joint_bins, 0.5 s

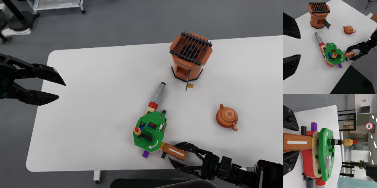R joints -46 -54 117 -88 -38 -47 -5, 290 -44 31, 37 91 -21, 93 -38 0, 43. L joints -110 88 -92 -112 27 -23 -78, 388 259 384, 15 -55 -82, -64 58 -51, 38. Camera 155 -3 854, 42 9 -90, 3 -100 -9

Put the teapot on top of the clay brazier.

129 123 129 127 130 125 128 119 128 128 128 128 128 128 128 102
